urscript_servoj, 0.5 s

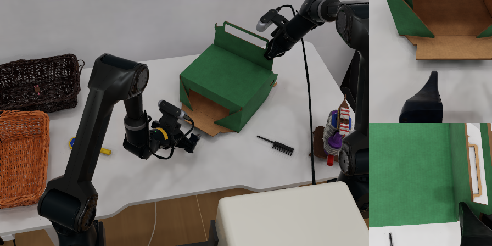R joints -5 120 -83 31 40 -70, 477 -275 179, 32 30 -90, 69 -73 1, 2. L joints -35 141 -46 12 -58 -1, 336 12 49, 56 -61 -56, -73 -68 0, 79. Camera -399 157 989, 63 -12 -77, -19 -98 0
servoj([-0.0883, 2.1027, -1.4554, 0.5427, 0.7034, -1.2286]) # right
rq_move(249) # right
servoj([-0.6047, 2.4542, -0.8094, 0.2065, -1.0090, -0.0139]) # left
rq_move(53) # left

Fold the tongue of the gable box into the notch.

servoj([-0.0828, 2.1118, -1.4577, 0.5309, 0.7194, -1.2368]) # right
rq_move(255) # right
servoj([-0.6116, 2.5423, -0.9028, 0.2006, -1.0051, -0.0143]) # left
rq_move(50) # left
